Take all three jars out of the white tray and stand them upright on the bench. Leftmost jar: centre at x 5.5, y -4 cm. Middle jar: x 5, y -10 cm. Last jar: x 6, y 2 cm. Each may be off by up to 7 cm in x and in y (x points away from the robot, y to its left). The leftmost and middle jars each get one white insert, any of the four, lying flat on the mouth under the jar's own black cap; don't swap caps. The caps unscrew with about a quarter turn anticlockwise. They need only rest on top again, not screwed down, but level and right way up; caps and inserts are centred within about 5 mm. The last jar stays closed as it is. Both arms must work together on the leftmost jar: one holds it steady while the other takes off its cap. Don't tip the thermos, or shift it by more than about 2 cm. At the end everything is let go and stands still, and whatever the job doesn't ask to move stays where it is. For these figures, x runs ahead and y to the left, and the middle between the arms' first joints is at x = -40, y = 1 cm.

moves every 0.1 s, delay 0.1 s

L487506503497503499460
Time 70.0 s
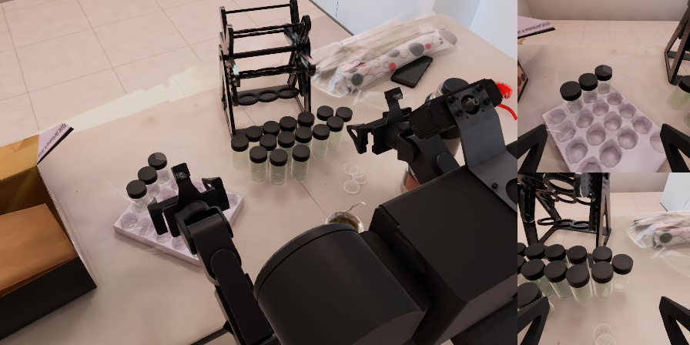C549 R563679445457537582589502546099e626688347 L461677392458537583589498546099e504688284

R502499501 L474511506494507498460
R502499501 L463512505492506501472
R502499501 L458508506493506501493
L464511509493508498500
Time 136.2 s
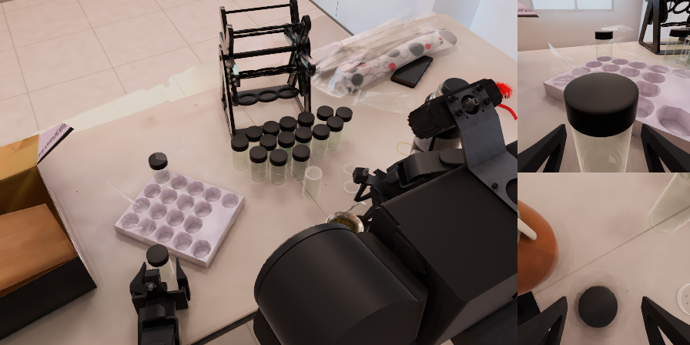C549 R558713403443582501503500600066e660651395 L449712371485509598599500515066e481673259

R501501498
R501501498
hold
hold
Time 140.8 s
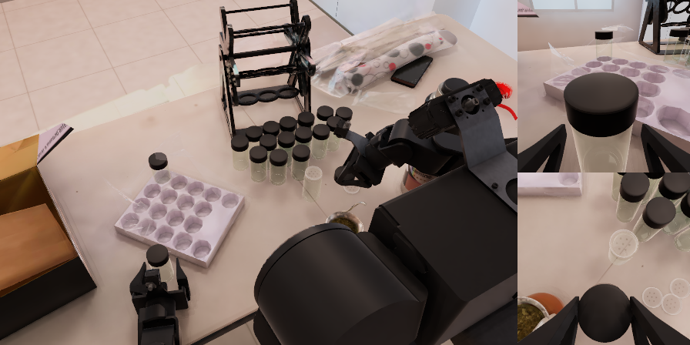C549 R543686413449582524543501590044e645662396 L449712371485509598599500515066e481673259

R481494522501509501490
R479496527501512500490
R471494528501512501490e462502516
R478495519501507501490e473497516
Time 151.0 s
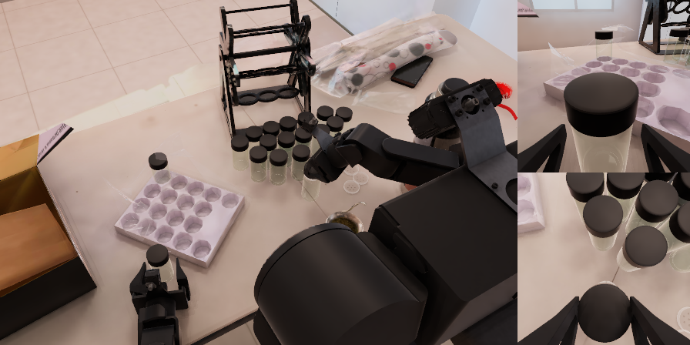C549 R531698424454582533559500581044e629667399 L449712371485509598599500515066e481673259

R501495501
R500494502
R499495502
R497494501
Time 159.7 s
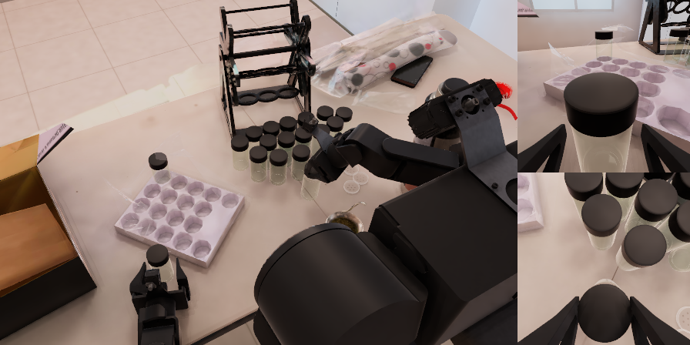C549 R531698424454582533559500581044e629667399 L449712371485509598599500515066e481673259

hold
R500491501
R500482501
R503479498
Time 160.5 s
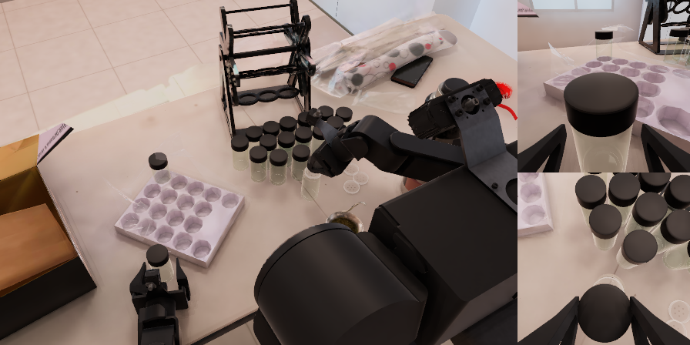C549 R534691422453582534558500581044e631665400 L449712371485509598599500515066e481673259

R510503494
R509501497
R510502496
R512503495
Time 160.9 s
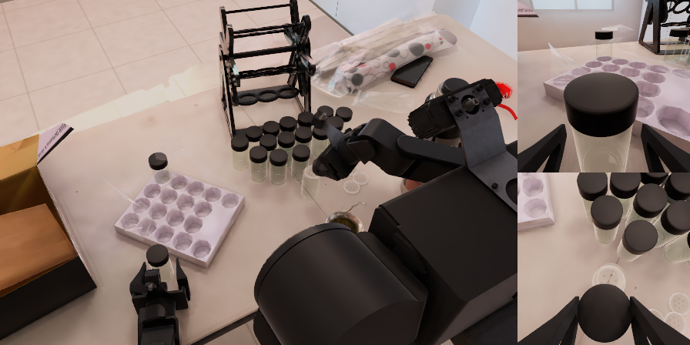C549 R536691420453582533558500582044e634665399 L449712371485509598599500515066e481673259

R512503496
R511502496
R509501497
R507501499e506497500
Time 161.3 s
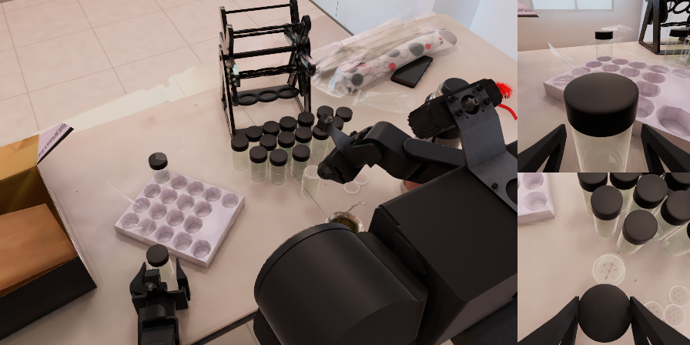C549 R538691418453582533558500582044e636665398 L449712371485509598599500515066e481673259

R505501501e504497501
R505502500
R502501500
hold
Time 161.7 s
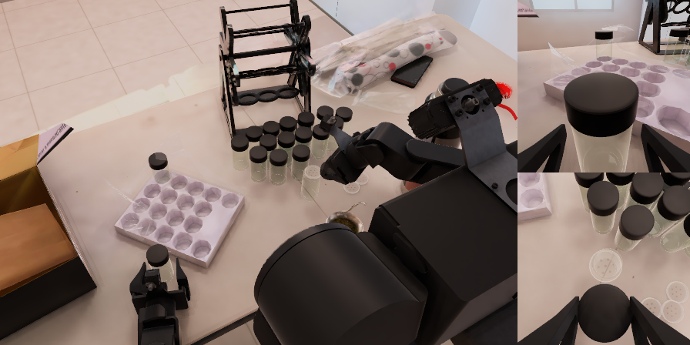C549 R540691418454582534559500581044e637665398 L449712371485509598599500515066e481673259

R502501500
R502501500
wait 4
R495500504
R489500508
R485501512
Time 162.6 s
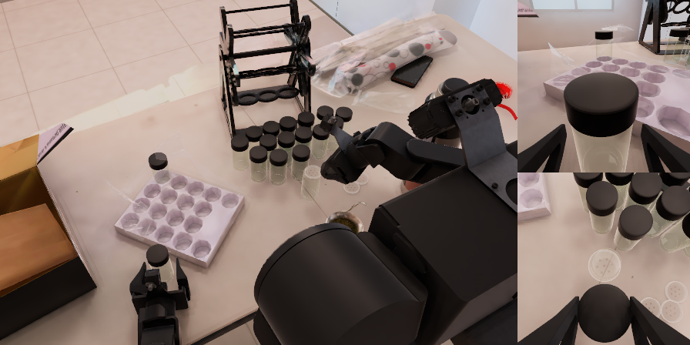C549 R539691419454582534559499581044e636664398 L449712371485509598599500515066e481673259

R482501513
R487503508
R488504507
R489505507
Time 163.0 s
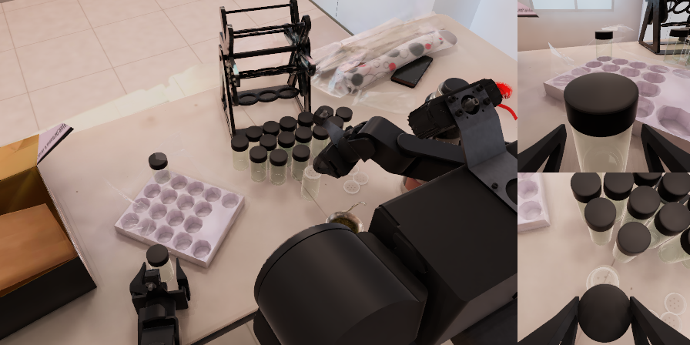C549 R536691422454582534559499581044e633664400 L449712371485509598599500515066e481673259

R487503508
R490502506
R493505504
R494509502
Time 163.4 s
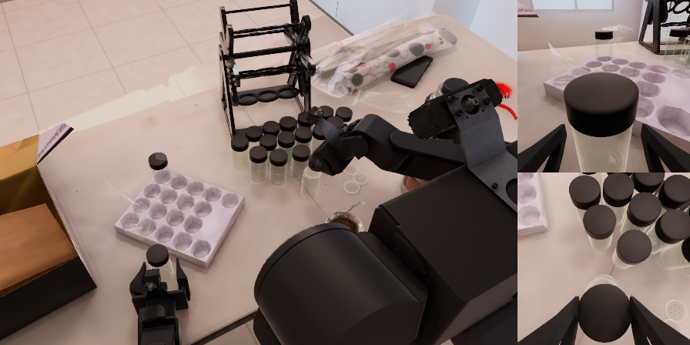C549 R533691424454582535559499581044e631664401 L449712371485509598599500515066e481673259

R494511501
R495512500
R496511500
R497508500
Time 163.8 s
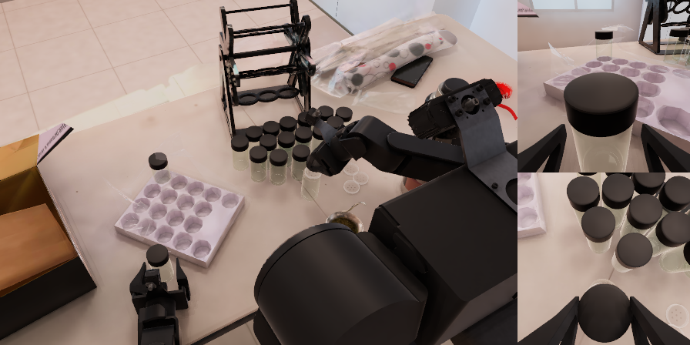C549 R532693425454581535559499581044e630665401 L449712371485509598599500515066e481673259

R497507498
R496506498
R496506498
R496506498
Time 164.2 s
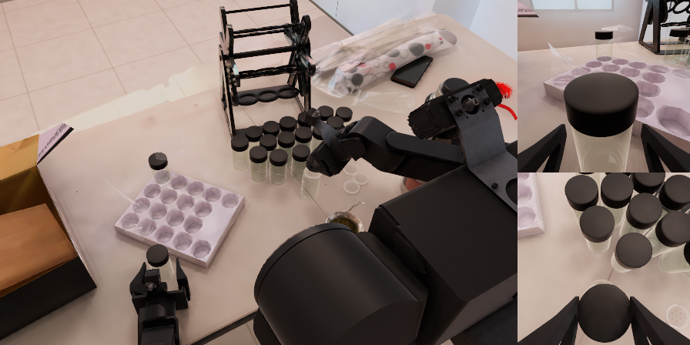C549 R532694425454582535559499581044e630665401 L449712371485509598599500515066e481673259

R498504498
R500502499
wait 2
R500504499
R500507499
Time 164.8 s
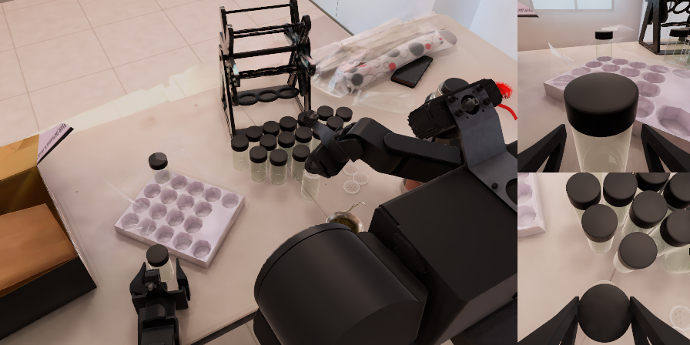C549 R531694425454582535559499581044e629665401 L449712371485509598599500515066e481673259

R500509498
R500509497
R500505498
R500503499
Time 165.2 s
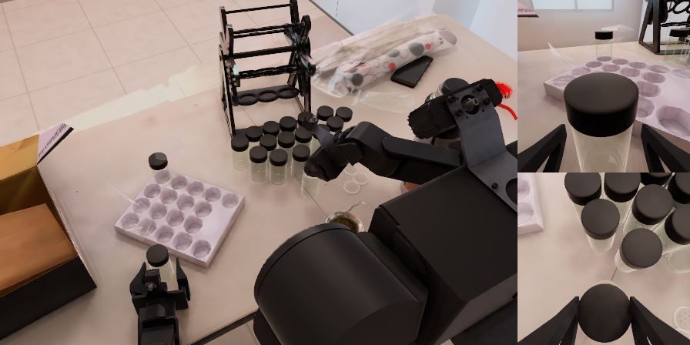C549 R531697425454582534559500581044e629666400 L449712371485509598599500515066e481673259

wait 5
R500501499
R500502500
R500502500
R500503500
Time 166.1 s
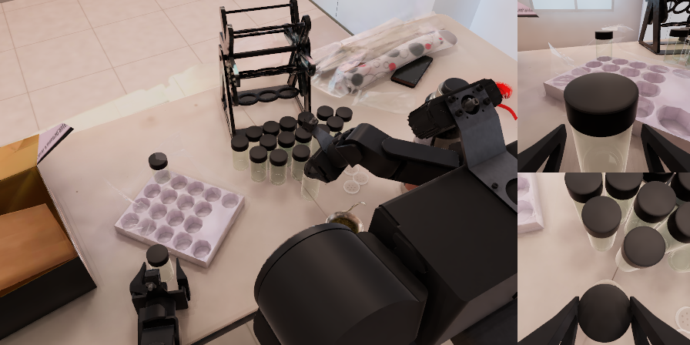C549 R531698425454582534559500581044e629666400 L449712371485509598599500515066e481673259

R500502499
R500502499
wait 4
R500501501
R500501503
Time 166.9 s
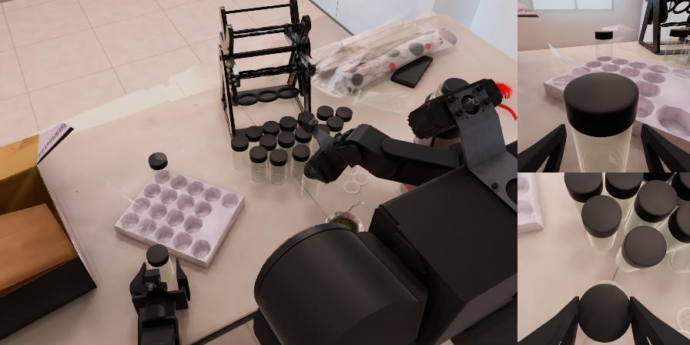C549 R531698425454582534559500581044e629666399 L449712371485509598599500515066e481673259

R500501503
R499500502
R499498501
R499497501
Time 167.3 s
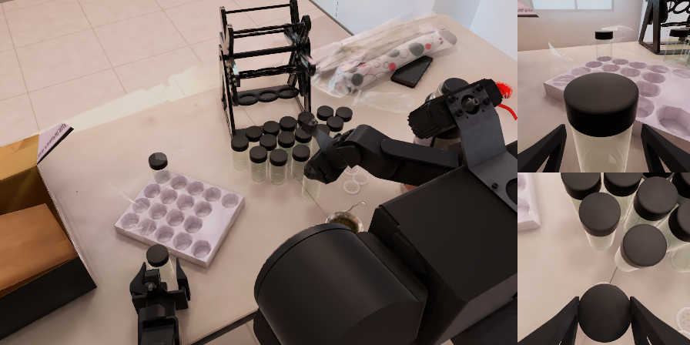C549 R531699425454582534559500581044e629666399 L449712371485509598599500515066e481673259

R499497501
R499497501
R499497501
R499497501
R499497501
R499498501
R499498501
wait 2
R499499502
R499500502
R499501503
R499502502
R500503502
R500503502
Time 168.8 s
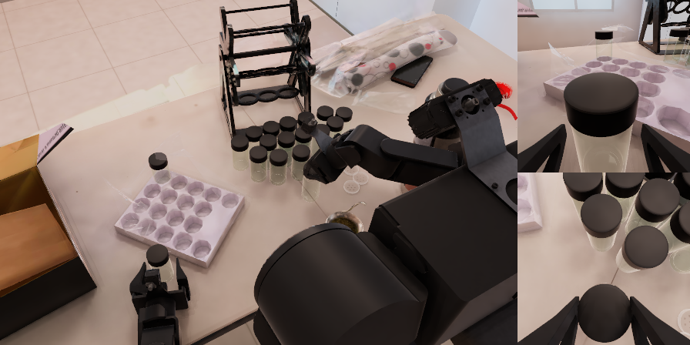C549 R531699425454582534559500581044e629666399 L449712371485509598599500515066e481673259

R501503502
R501503501
R501502501
R501502501
R501502501
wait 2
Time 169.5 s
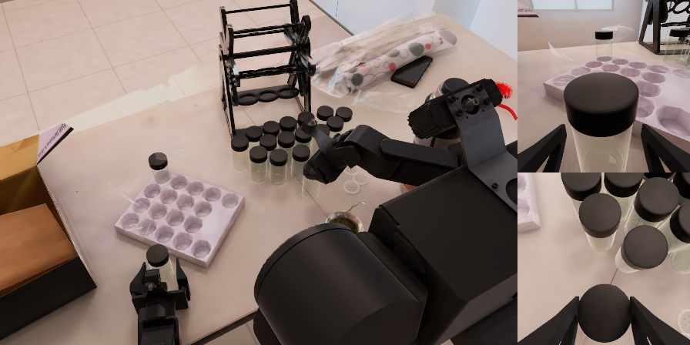C549 R531700425454582534559500581044e629666399 L449712371485509598599500515066e481673259

hold
hold
R500501500500501500514 L500500500500500500460
R500501500500501500514 L500500500500500500460
R500500500500500500511 L500500500500500500460
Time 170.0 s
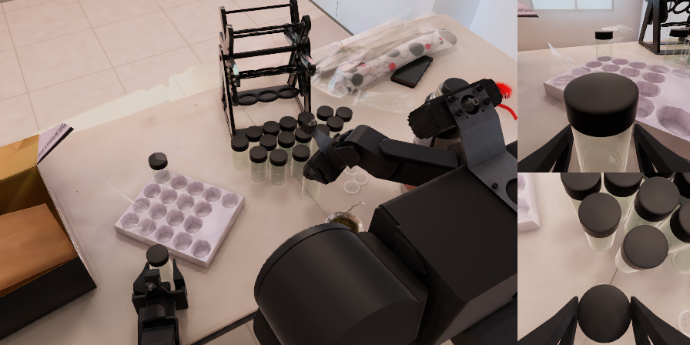C549 R531700425454582534559500581055e629666399 L449712371485509598599500515038e481673259

L501500500500500500463
L500500500500500500463
L500500500500500500463
hold
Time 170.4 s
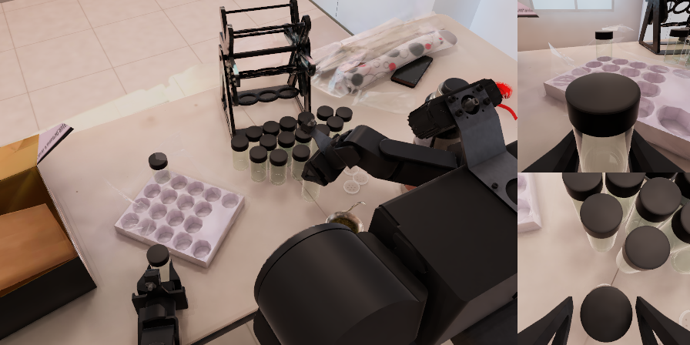C549 R531700425454582534559500581056e629667399 L449712371485509598599500515038e481673259

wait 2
R501496500 L500492500
R501491499 L500485500
R501486497501500502500 L502470502
R500480497503500503500 L504461501
R501480498503500503500 L505463500
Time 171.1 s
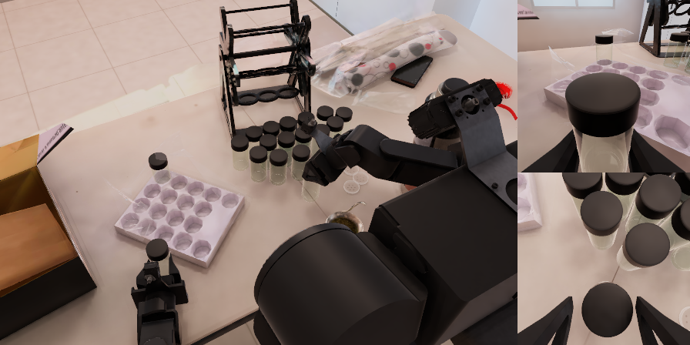C549 R531698424454582534560500580056e629666399 L449705372484511598599499516038e481673257

R503478497504500505500 L513466505503508504490
R505475497505500506500 L522471509503514506490
R507475493507501508500 L527476514503516508490
R507479490508502510500 L532479518503517508490
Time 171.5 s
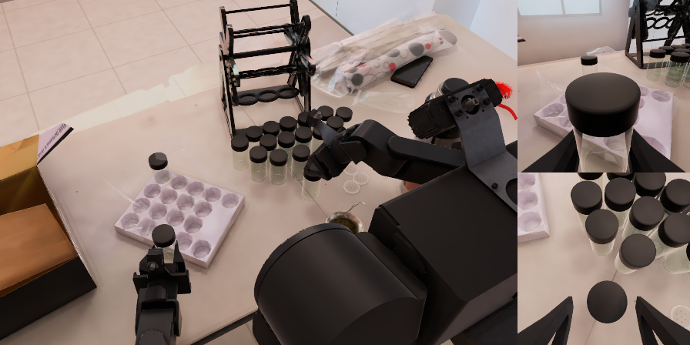C549 R532690424449576540561499579056e631666399 L457697374498509600600505502038e478670256

R506487488505500507500 L522481517504512506490
R506486490505500507500 L519479517504511507490
R507482493508502509500 L525482517503513507490
R508486491505501507500 L523483516503512506490
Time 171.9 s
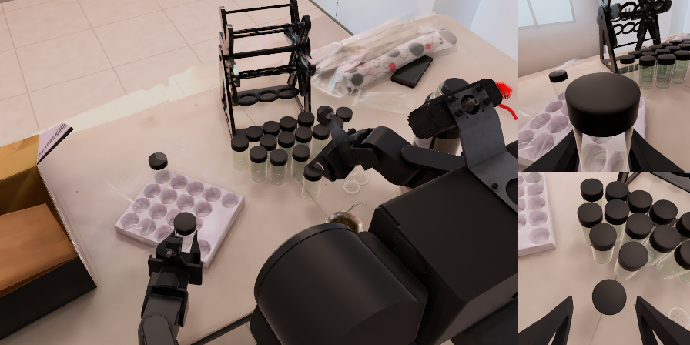C549 R534685421442566548563499578056e635668395 L467693380515507599598512485038e474670260

R506487488505500507500 L523481517505512506490
R506481491508502510500 L526483517504515508490
R506487490505501507500 L520486515503511506490
R506488488505500507500 L519484516504511506490
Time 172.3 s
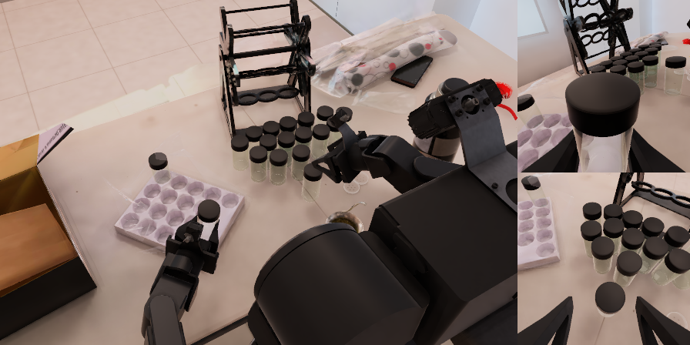C549 R535682417437557553564500577056e639670390 L477689386531505595593519469038e470669266

R506481490508502510500 L526486516504515508490
R506488489504501506500e508506484 L519487514503511505490
R504490489502504504500 L515487514503510505490
R502484492503508506500 L524491514503514507490
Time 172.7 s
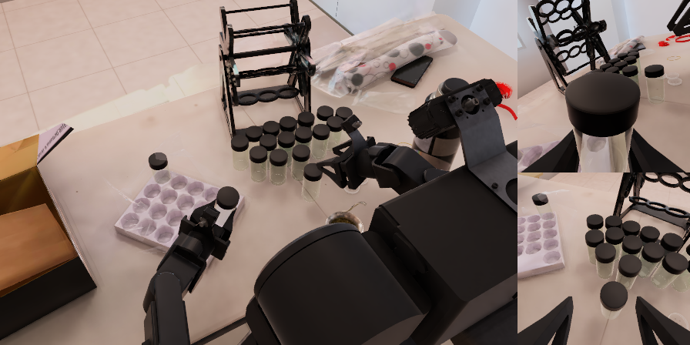C549 R538678417437547561568497573056e641672385 L486686390545505589585526455038e466669273

R496487486500504507500 L518490514503510506490
R496489485499505506500 L516488517503509505490
R500488487500509505500 L526492516502513506490
R495490483499505505500 L522491516503511504490
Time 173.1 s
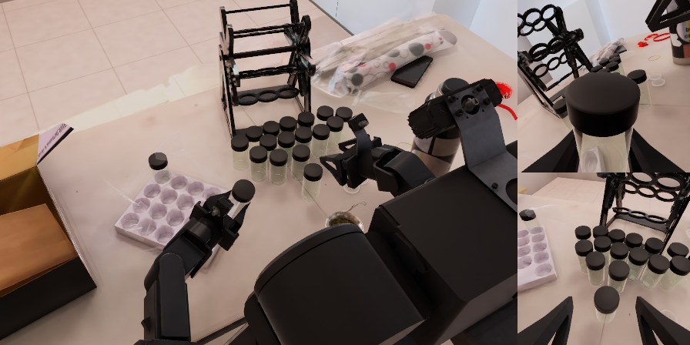C549 R539673415442542570577500564056e637677379 L495684394560509579573535441038e462668281

R494491482498505505500 L521487518504511503490
R499489486500509505500 L527494517502514506490
R495492485498505505500 L522493517503510504490
R493493483497506505500 L523488519504510503490
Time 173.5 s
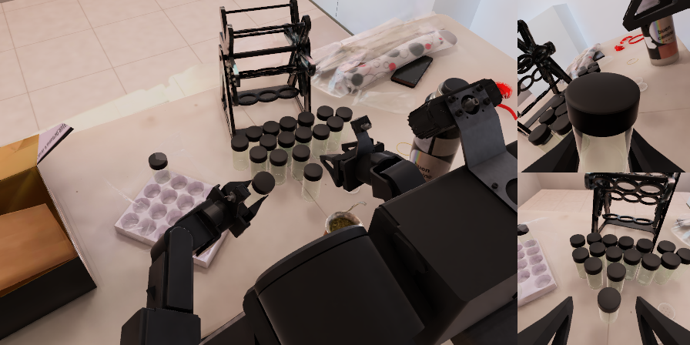C549 R537671410447540575582505556056e630682372 L504681400572509569561541432037e460667292

R498490486499510505500 L527495517502513506490
R493494485498506505500 L522493516502510504490
R494496485498506504500 L524488519504511504490
R499495488499510503500 L527495516503514506490
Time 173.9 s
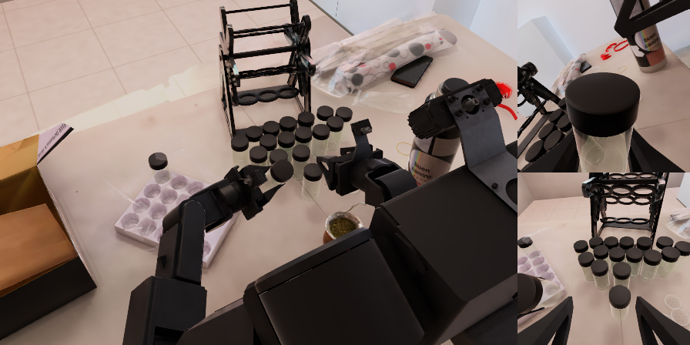C549 R538666407455535582589508545056e621686364 L513680404580514558546546424037e459666304

R495499487497506503500 L522494516502510503490
R494500491498506503500 L522490517503510503490
R499500496500508501500 L520497513502511505490
R496501493497507502500 L522495517502510505490
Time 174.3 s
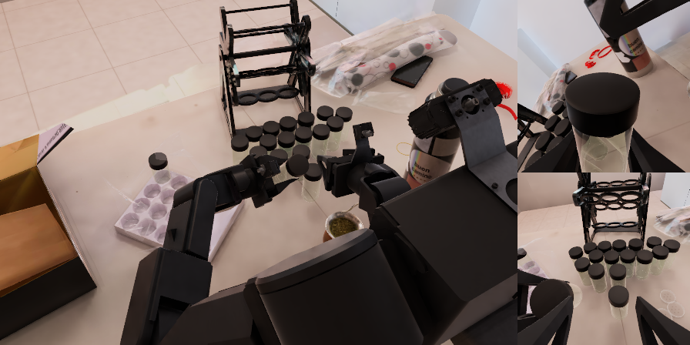C549 R536664404462534586592512536056e615689358 L521680409588519544530550419037e459663315

R497501496498504502500 L515492513502506502490
R500501500499504501500 L512496509501505502490
R500502501499504500500 L510500507501505503490
R499501501499504501500 L512496510502506502490
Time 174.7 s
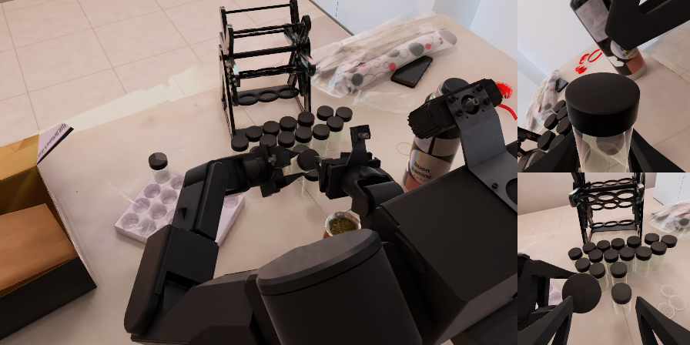C549 R535664403465535587594515531056e610689353 L526679412590522537522552417037e460661323

R500501500499504501500 L511493510502505501490
R501502500500504500500 L508495509501504502490
R500502500499503501500 L508497507501504502490
R499502500e496500503 L509496507501504502490
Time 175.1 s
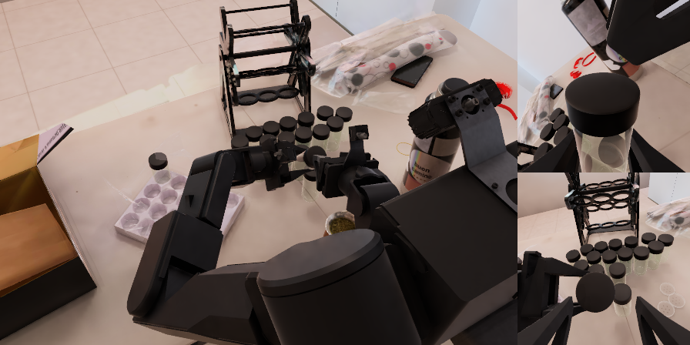C549 R534664403468535588595516528056e608690352 L529678413592523532516553417037e460659329

R500501501499503501500e495499505 L509495508501503501490
R499499501 L507495507502502501490
R496498500 L504497505
R497497500 L502497503
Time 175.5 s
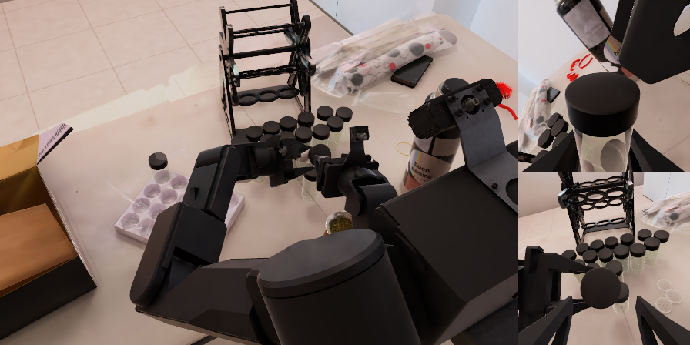C549 R535665403471536589596517524056e607690352 L532678415592524530513554417037e461658331

R497497500 L501496504
R498497500 L501496504
R498498499 L502496503
L502498501
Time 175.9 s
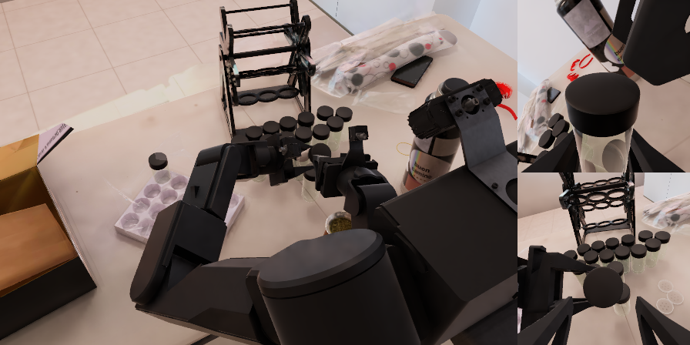C549 R535664403471535589595517525056e607690352 L532677415593524530512555417037e461658332

hold
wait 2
R499503506
R497505511
R497507513
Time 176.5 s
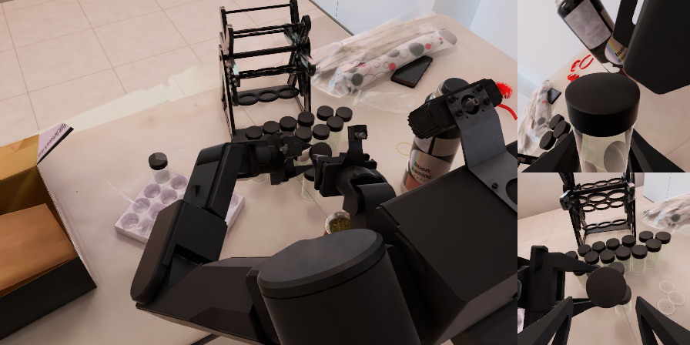C549 R533664404470536589595518525056e606689354 L532677415593524530512555417037e461658332

R500507513
R502508512
R503506509
R504505508
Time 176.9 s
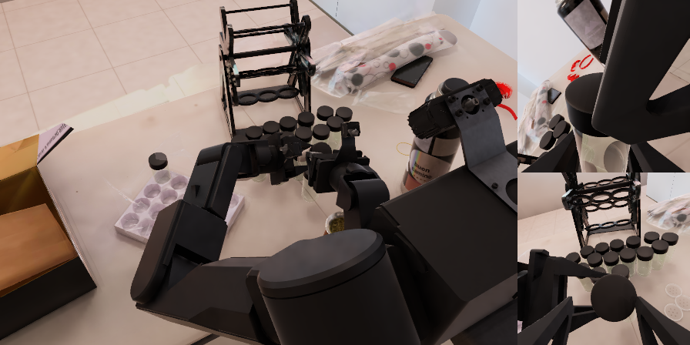C549 R531666407469535588595518526056e605689358 L532677415593524530512555417037e461658332

R504506509e506497514
R503507512e506497517
R501507512
R501506505
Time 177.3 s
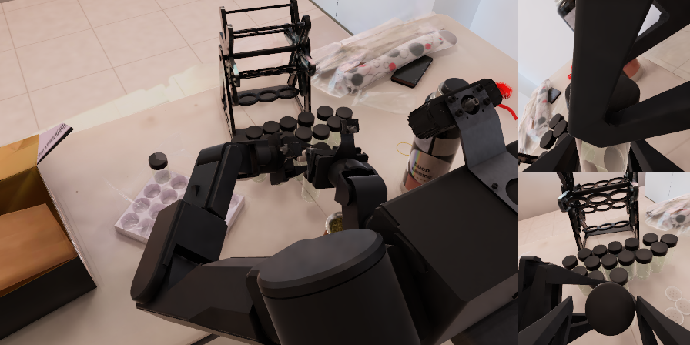C549 R531667410470535589595518525056e606688361 L532677416592524530512555417037e461658332

R503504502
R503503502
R503503502
R503503502
R503503502
R503502501
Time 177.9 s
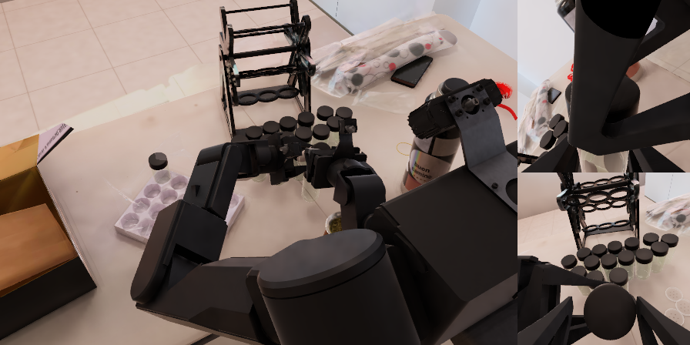C549 R532668411470536589595517525056e606688362 L532677416592524530512555417037e461658332

R502501501
hold
hold
hold
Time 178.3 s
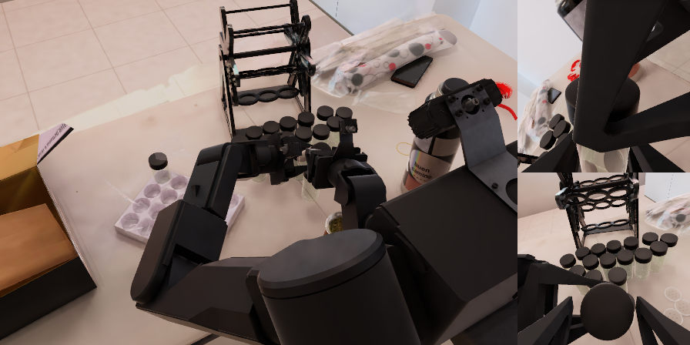C549 R532668411471536589595517525056e607688362 L532677416592524530512555417037e461658332

hold
R501500500500500500460
R501500500500500500460
R500500500500500500460
R500500499500500500460
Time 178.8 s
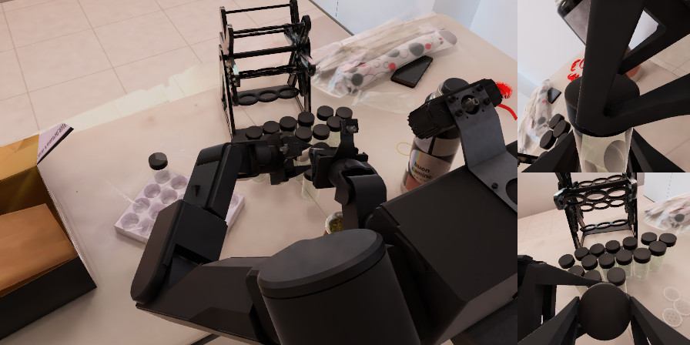C549 R532668411471536589595517524043e607688363 L532677416592524530512555417037e461658332

R500500499500500500460
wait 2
R499499500502493496490
R499499500505486491490
R500499499507482489490
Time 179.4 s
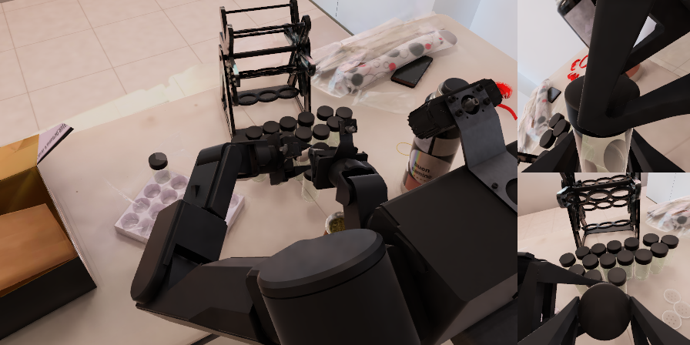C549 R532668411465535587594510533043e611687366 L532678416592524530512555417037e461658332

R500498499506483490490
R500498499506483490490
R500498500506483490490
R500498499507483489490
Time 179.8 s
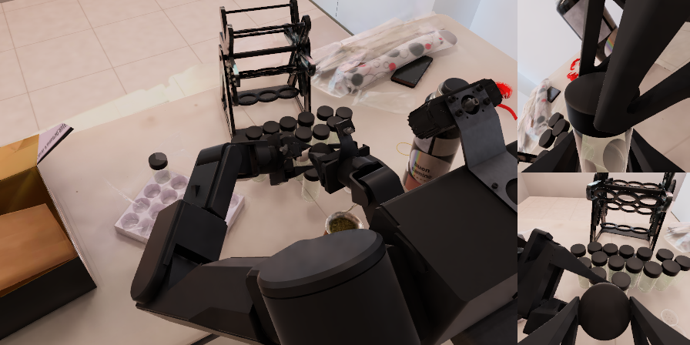C549 R532668411450535579583494556043e622681378 L532678416592524530512555417037e461658332

R500497499506483490490
R500498499506483490490
R500498500507483490490
R500498500506483490490
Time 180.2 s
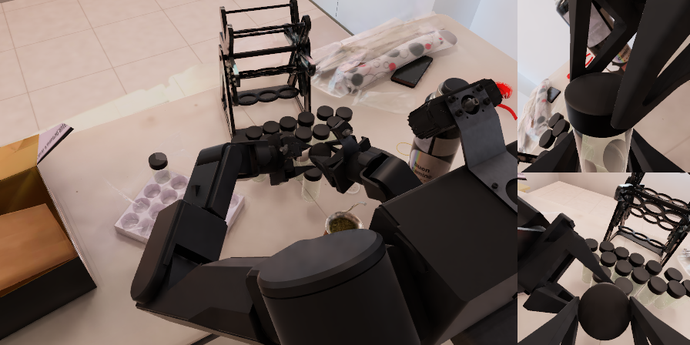C549 R531669410437537568565478572043e632672390 L532678416592525530512555417037e461658332

R501499500506483489490e520476523
R501498499506483489490e518475521
R501499500506484490490
R500498501506484490490
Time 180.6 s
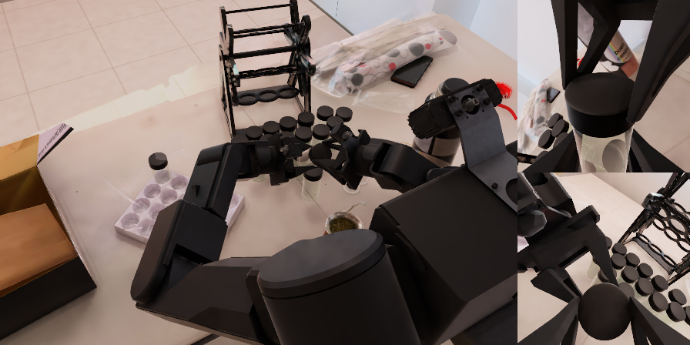C549 R531669410428542554541463583043e640662399 L532678415592524530512555417037e461658332

R501500501506484489490
R500499501507484490490
R501499501506484490490
R500500501506484490490
